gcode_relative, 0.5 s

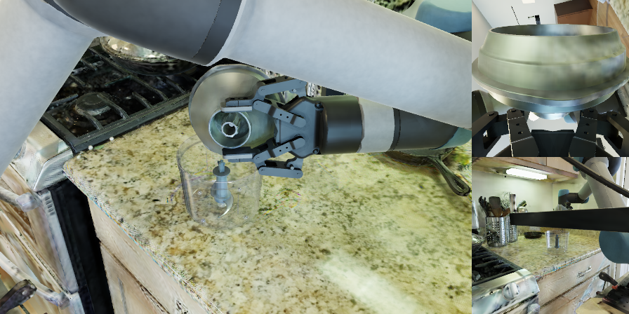R 422 -30 203, -82 57 0, -11 -17 -98, 53. Camera 86 -433 552, 52 61 -60, 76 -64 0

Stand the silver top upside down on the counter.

G91 G1 X-20.4 Y-35.2 Z-43.4 A30.5 B-26.4 C0.7 S40.1
